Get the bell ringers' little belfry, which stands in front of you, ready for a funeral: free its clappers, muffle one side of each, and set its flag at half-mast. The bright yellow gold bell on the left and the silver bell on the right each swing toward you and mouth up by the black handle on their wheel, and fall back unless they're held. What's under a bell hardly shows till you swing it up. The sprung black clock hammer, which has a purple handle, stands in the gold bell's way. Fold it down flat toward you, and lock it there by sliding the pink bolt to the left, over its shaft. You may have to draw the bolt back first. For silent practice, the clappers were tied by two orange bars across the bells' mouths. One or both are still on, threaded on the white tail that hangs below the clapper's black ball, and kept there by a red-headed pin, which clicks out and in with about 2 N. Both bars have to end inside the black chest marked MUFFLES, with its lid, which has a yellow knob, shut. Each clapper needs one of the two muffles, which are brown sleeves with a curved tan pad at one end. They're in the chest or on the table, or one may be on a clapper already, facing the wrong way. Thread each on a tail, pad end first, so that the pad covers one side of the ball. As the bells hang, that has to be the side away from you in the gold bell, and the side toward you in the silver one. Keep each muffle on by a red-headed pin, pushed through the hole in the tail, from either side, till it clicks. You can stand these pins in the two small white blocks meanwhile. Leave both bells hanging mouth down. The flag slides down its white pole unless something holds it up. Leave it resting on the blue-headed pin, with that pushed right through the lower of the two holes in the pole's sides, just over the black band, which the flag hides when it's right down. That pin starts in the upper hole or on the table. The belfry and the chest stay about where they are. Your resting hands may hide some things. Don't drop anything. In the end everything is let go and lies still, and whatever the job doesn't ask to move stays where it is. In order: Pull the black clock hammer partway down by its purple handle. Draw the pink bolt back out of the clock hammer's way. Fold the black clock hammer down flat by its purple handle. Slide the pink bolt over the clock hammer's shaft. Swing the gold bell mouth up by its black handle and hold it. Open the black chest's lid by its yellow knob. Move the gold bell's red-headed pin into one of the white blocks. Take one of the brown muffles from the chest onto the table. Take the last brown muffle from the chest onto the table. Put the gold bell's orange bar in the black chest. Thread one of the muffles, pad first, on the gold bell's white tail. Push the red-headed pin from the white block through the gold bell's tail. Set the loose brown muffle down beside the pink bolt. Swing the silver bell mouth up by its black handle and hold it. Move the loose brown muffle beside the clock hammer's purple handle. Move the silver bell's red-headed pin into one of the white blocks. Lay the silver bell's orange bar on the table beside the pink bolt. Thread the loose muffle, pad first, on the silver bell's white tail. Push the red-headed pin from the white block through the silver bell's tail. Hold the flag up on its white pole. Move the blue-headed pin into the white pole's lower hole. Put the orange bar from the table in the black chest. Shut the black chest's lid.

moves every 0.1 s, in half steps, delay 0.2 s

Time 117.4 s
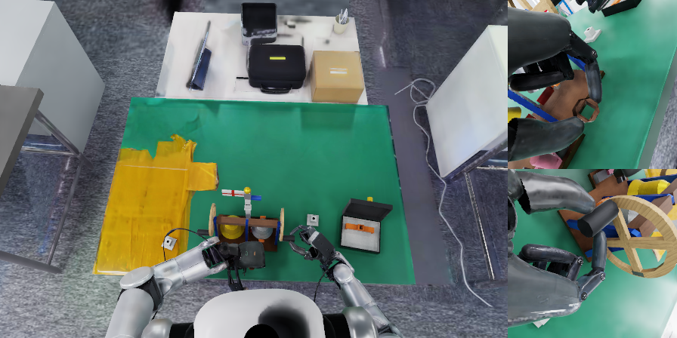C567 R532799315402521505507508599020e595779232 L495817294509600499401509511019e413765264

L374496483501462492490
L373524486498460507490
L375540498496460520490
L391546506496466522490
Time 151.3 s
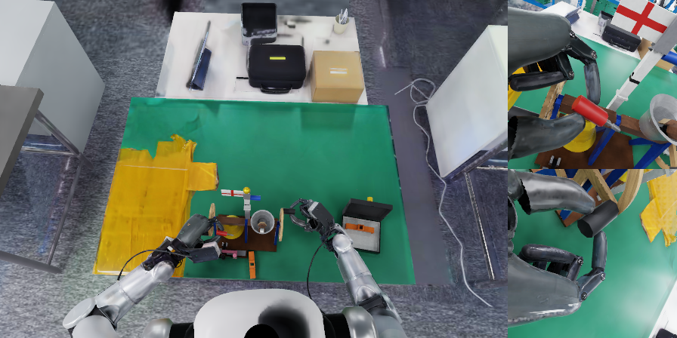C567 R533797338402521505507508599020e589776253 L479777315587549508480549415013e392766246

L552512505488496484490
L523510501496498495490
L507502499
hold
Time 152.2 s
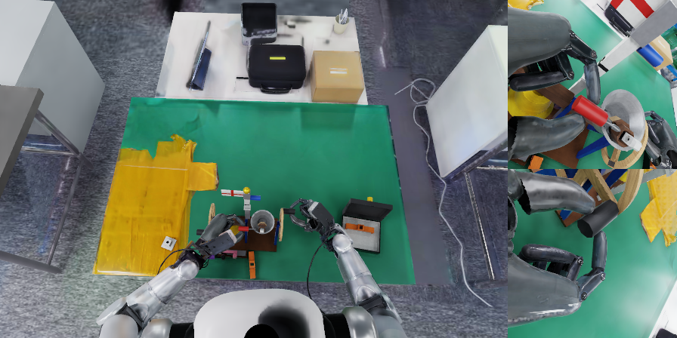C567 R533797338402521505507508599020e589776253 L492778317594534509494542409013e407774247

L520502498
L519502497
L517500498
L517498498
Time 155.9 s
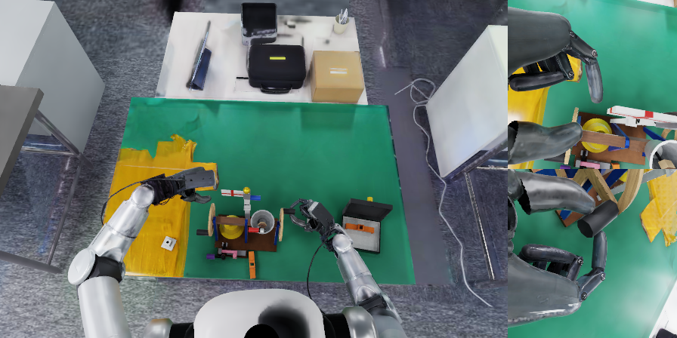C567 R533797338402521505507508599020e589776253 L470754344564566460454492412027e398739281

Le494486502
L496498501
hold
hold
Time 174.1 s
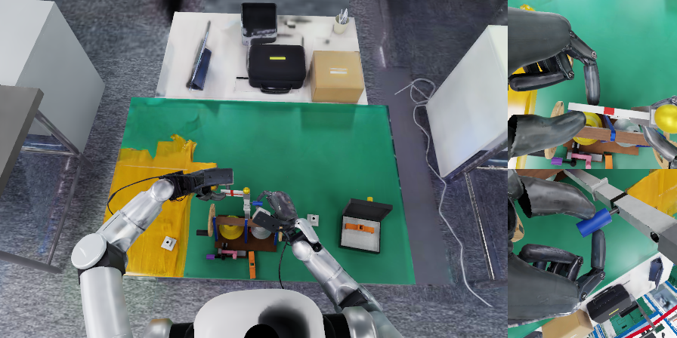C567 R502779339423558527508467594013e576776257 L477759340563566459453491412009e400732285

R493500501
hold
hold
hold
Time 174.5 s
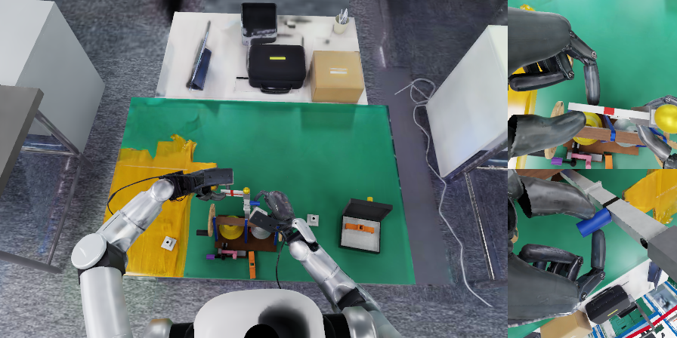C567 R500779340423558527508467594013e575776258 L477759340563566459453491412009e400732285

R500500500500500500522
R500500500500500500522
R500500500500500500514
hold
hold
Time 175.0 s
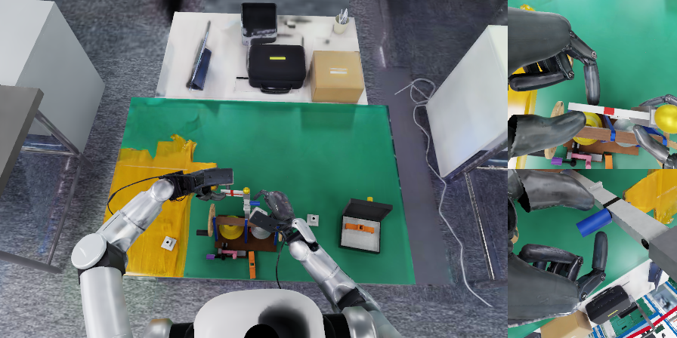C567 R500780340423558527508467594026e575776258 L477759340563566460453491412009e400732285

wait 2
R514488495
R528478489
R543472486502500499500 L500514500
R551470482500498497500 L500528500
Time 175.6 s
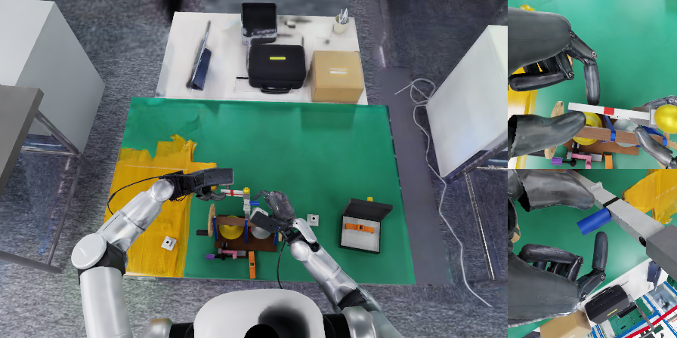C567 R503776338423558527508467594026e579776257 L478759341563566460453491412009e400733285

R538488467510484478510 L502544499
R521506452521470460510 L500556497
R502524439529460451505 L500556494
R493534434533454447500 L500554494
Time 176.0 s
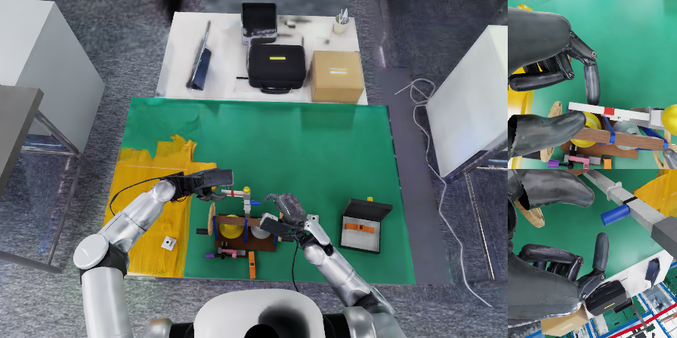C567 R509775331429567523492460591034e588774257 L478764341564566460453493412009e401734285

R482542434533448450500 L500546494
R476546436533444455500 L499538493e512526492
R471556440528440459500 L499526493e509522492
R472562447524438458500 L499518493
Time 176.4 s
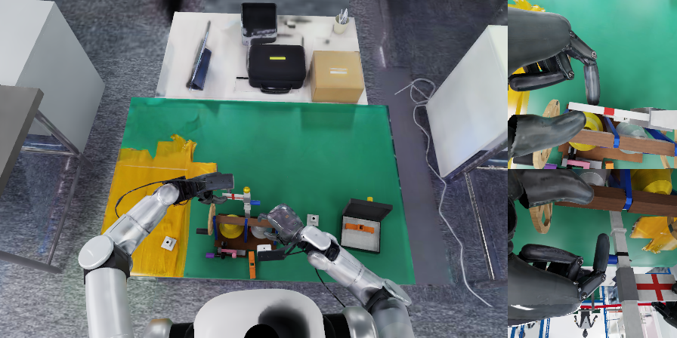C567 R505783317449584519444452567034e595769263 L478770341564566461453493412009e402737284

R479576455520438453500 L499514493
R481584458517440453500 L500514494
R484600455520446450500 L500514494
R485612449525450446500 L500510494
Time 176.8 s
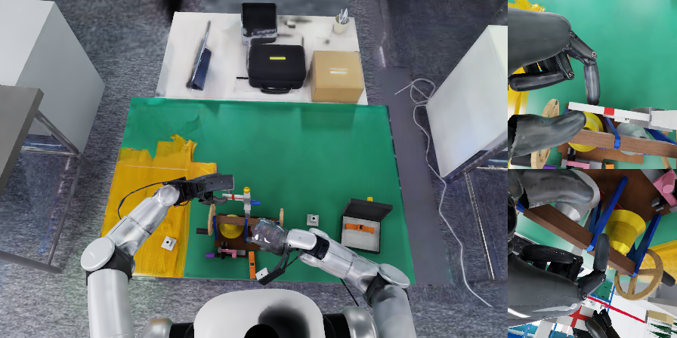C567 R500802305476596515406474522034e591764273 L478771341564566461454492412009e403739284

R486594451521460457500 L499510496
R486566459517470471500e450518488 L499510496
R491534478509486486500e473520484 L500510494
R492510485 L500508494
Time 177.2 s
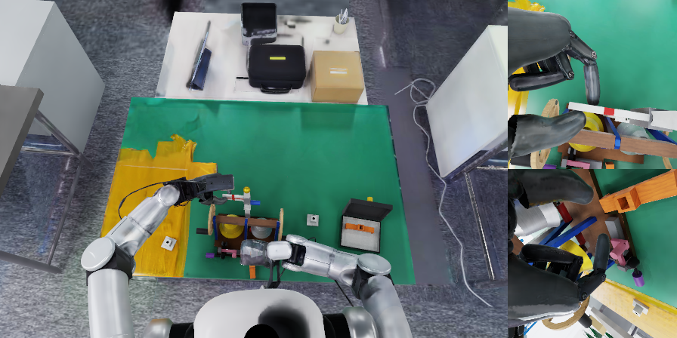C567 R498820296498596527400500494034e583763276 L478771341564566460454492412009e403739284

L499508496
L499510496
L499510496
L500508494
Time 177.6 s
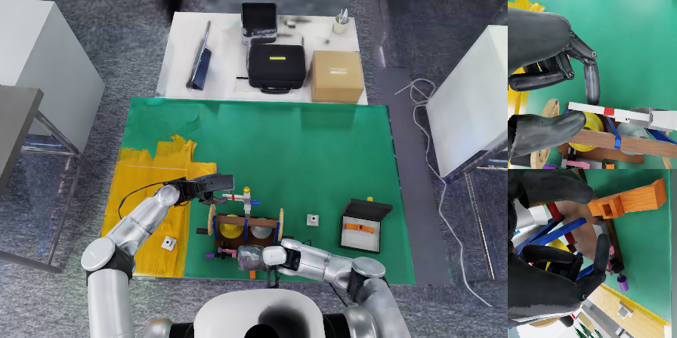C567 R498820296498597526400500494034e580764275 L478771341564566460454492412009e403739284

L500508494
L499508496
L499508496
L499508496
L499510496
L500510494
L500508494
R500516500500498500500 L499508496498502501529
R500530500500496500500 L499508496498502501529
R500538500499496498496 L499508496500502503514
R498536501 L497506497
R498530501 L487494503
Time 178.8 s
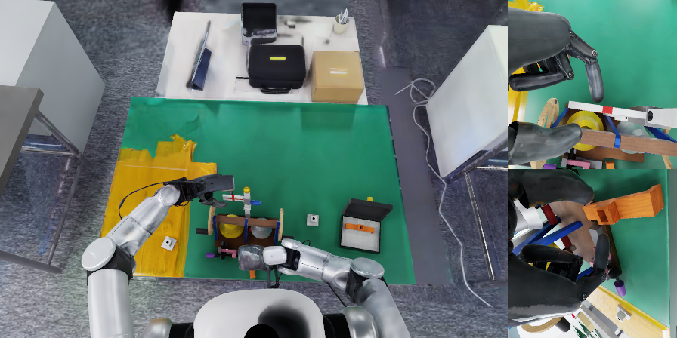C567 R498825296498597526400500493034e579765275 L478772341564566460453492412030e403739284

R498526501 L478484511
R497516500e488510489 L463470522
R497506497e494508490 L459462526
R496498495498500501468 L460468512506498500500
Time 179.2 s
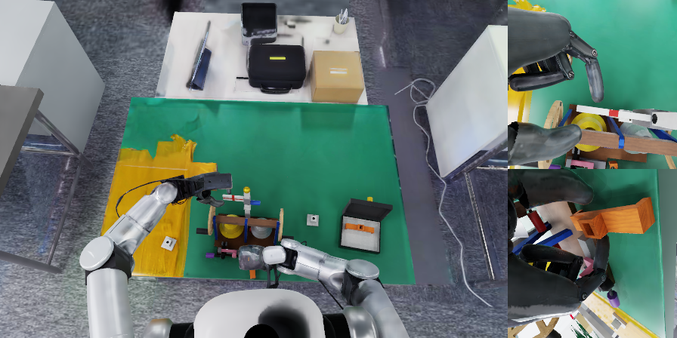C567 R498831297498597526400500493034e576766273 L473767343563566459452491413030e401737284

R499498498500498500468 L464478492511498501500
R499500498500498500485 L469496458521498500500
R500500500500500500485 L473510433530498500500
R500500500500500500485 L475520418530500500500
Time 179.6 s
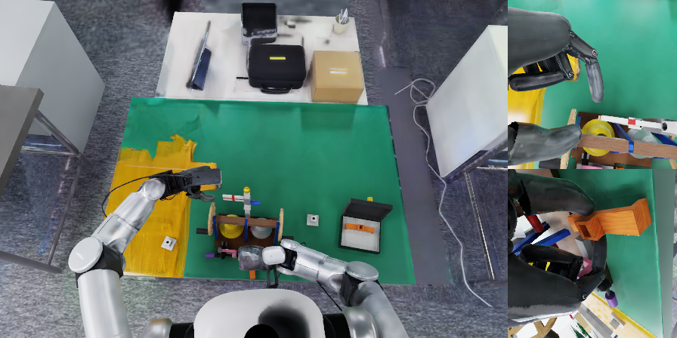C567 R498830297498597526400500492018e576767273 L468762342564569467453501412030e394735280

L475518418528502499500
L481516436521502500500
L487516458513500499500
L494510478
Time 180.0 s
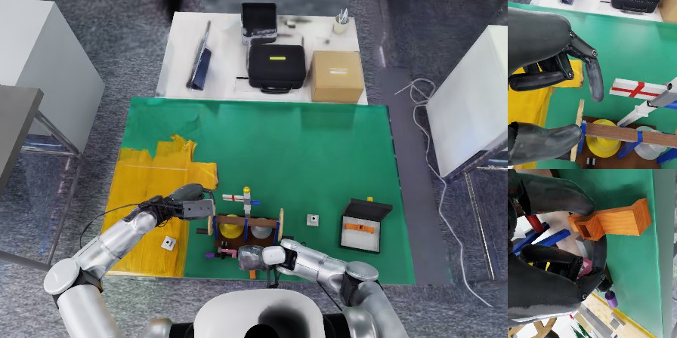C567 R498831297498597526400500493018e576767273 L464764327564574482453520414030e382739269

L495508491
L496506498
L499506498
L499506498
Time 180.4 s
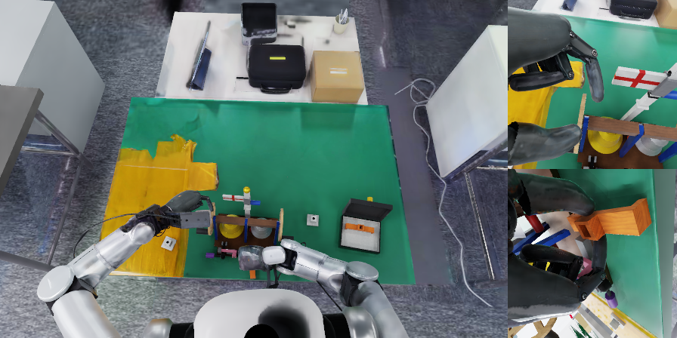C567 R498831297498597526400500493018e576767273 L463765325565574484453523415030e379740266

L499506498
L499506498
L499506498
L499506498
L499504498
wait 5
R500482500
R500466500
R502438506501500504490
R507420508499502508490
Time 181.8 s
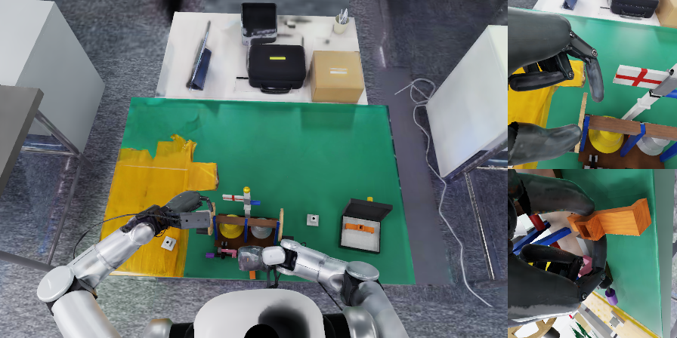C567 R498825296497597525400499492018e579765274 L463765324565574484453522415030e379740265

R517396517496504517490
R526380520494506524490
R542378524497510527490
R553382520495512528490
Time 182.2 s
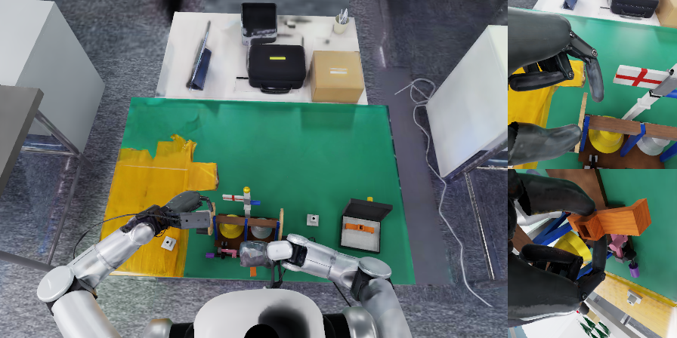C567 R500807298487597522401488495018e588763275 L463765324565574484453522415030e379740265

R574394523495520528490
R585404524494526527490e602466474
R606434527492538521490e609466455
R623456533490550516490
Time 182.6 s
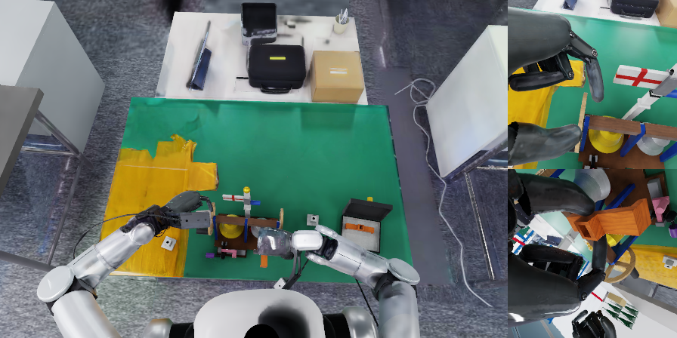C567 R515781303468592521407465512018e608758269 L463765324565574484453522415030e379740265

R630496532485560508490
R630524535482564500490
R623548533479564494490
R620560533479562489490
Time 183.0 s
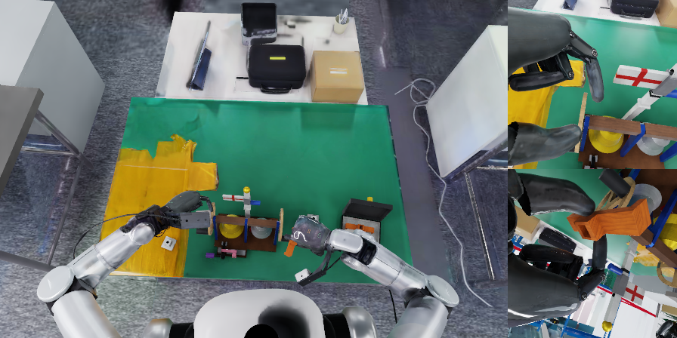C567 R537779309471592524421462548018e623754258 L463765324565574484453522415030e379740265

R614566530481558485490
R614568530483556480490
R613568526486554478490
R615566524487552477490
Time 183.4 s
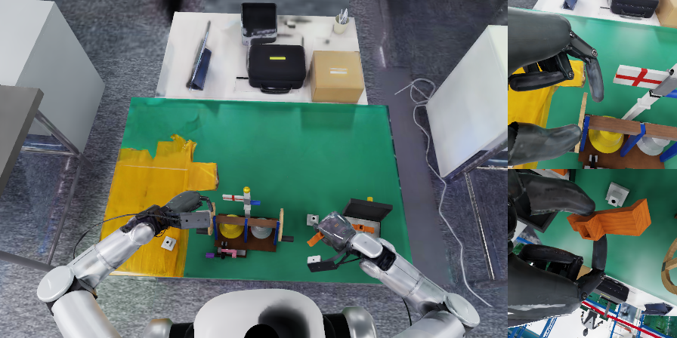C567 R564794317493598520450479584018e630751248 L463765324565574484453522415030e379740265

R615564519487548477490
R618560516487548477490
R616560510490546477490
R607558507491542478490
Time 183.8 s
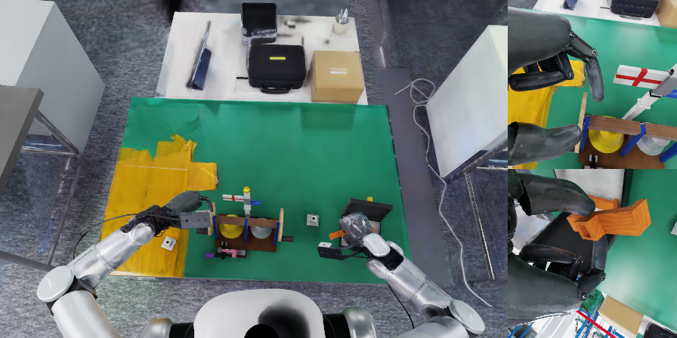C567 R585805321513598511477492597018e631751245 L463765324565574484453522415030e379740265

R564550503494524487490
R524540500496510495490
R502522499e486520493
R499508498e491514492
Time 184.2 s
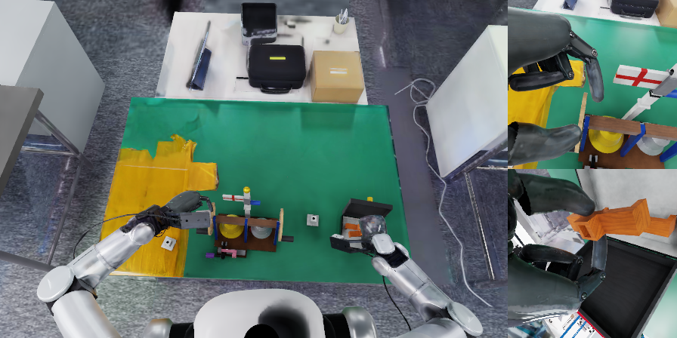C567 R599815322525597503496497600018e630754244 L463765324565574484453522415030e379740265

hold
hold
hold
hold
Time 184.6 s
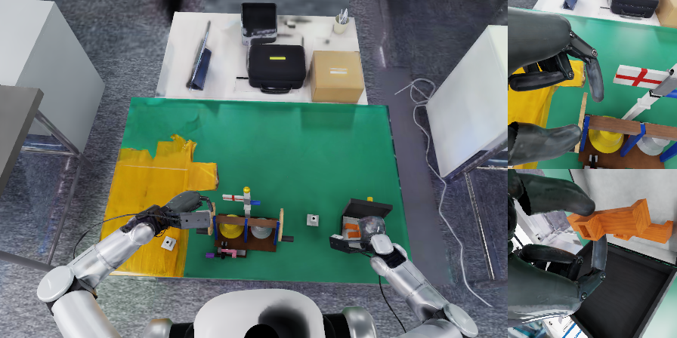C567 R599816322525597503496498600018e628756243 L463765324565574484453522415030e379740265

R500514500
R500528500502498499490
R497540497
R499548496
R497540497500500500490e478526493
R497532497e479524492
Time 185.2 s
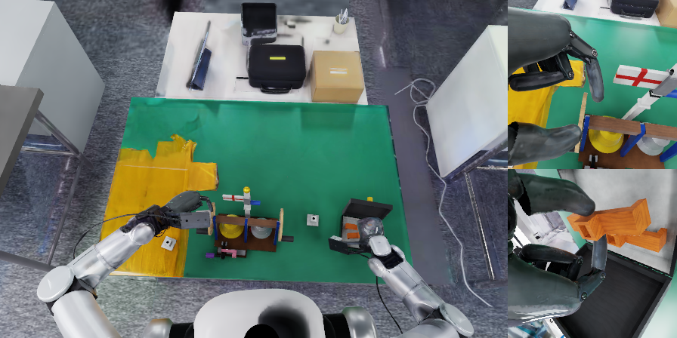C567 R599824322526596505495497600018e625759243 L463765324565574484453522415030e379740265

R497524497
R500520500
R500510500
hold
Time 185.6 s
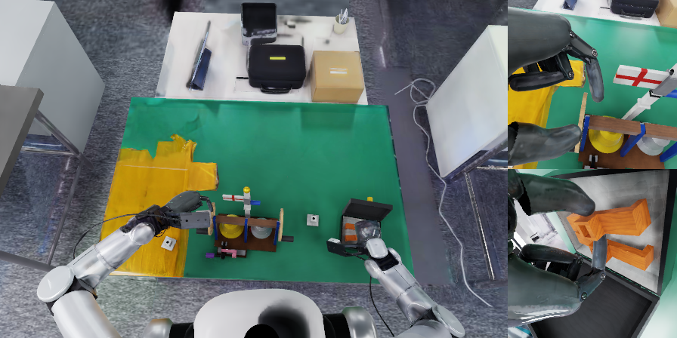C567 R599828322526597504496497600018e623761242 L463765324565574484453522415030e379740265

hold
hold
R498500501502498499514
R500500500502498499511
R500500500500500500507
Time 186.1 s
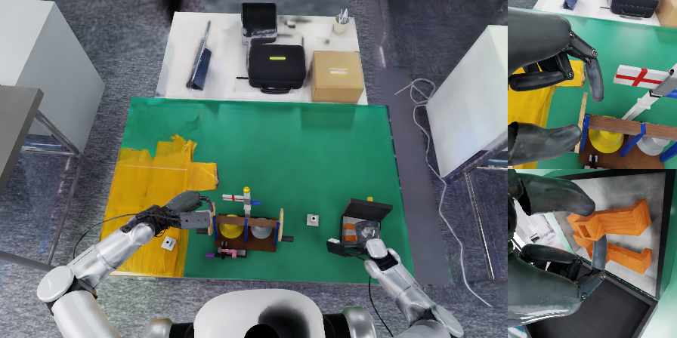C567 R599829322526596505495496600018e623762242 L463765324565574484453522415030e379740265

hold
hold
hold
R497482500
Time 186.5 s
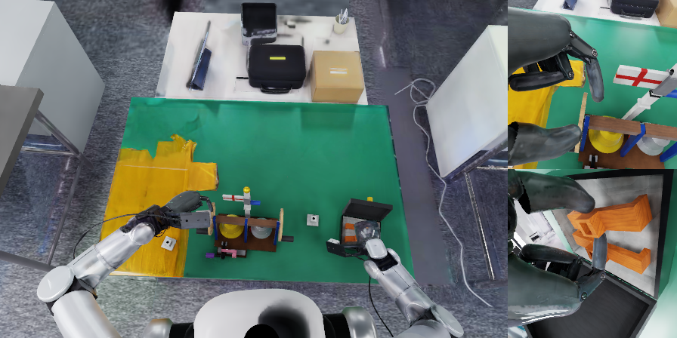C567 R599829322526596505495496600021e623761242 L463765324565574484453522415030e379740265

R492466499
R490440506506500500500
R488426508510500502500
R490402525521500506540
R492386539528500507540e511492485
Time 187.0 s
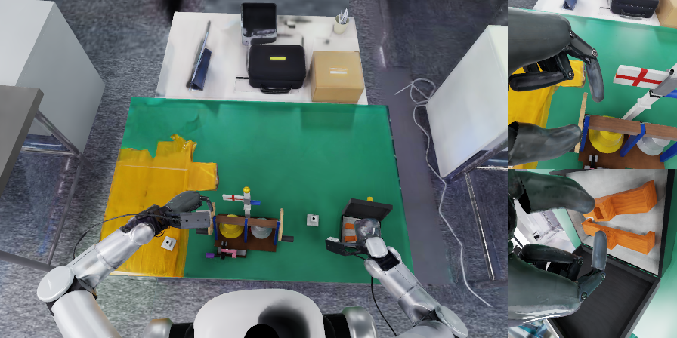C567 R596818323525597508495493600021e625759242 L463765324565574484453522415030e379740265

R499386557535506512527e496508490
R499398565538514519512
R499446584529520527506
R501488598519522534500
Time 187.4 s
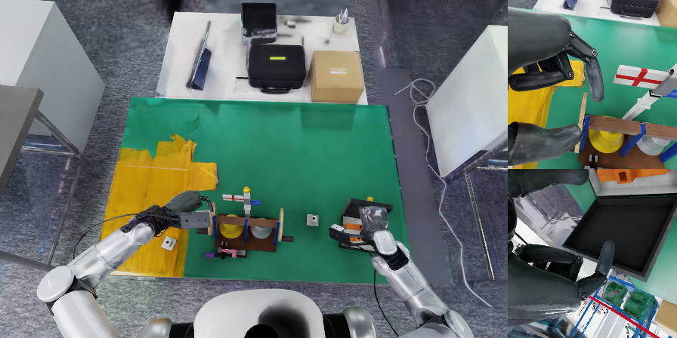C567 R595795333517594530501470595065e625759242 L463765324565574484453522415030e379740265

R498528558509512522500
R496548514504504507500e460532500
R495550483e473528478
R492540473
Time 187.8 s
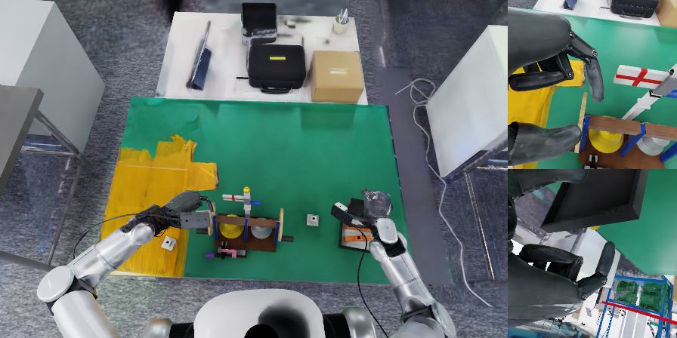C567 R596798345507592537514462591065e619764245 L463765324565574484453522415030e379740265

R494516463
R492500454
R493496450
R495500449e498508449
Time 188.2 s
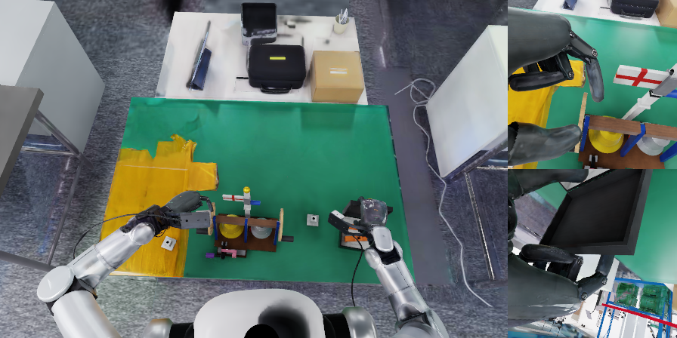C567 R594802337506593537515462591066e616768238 L463765324565574484453522415030e379740265

R495506449e491512447
R491510447
R490516450
R493518453
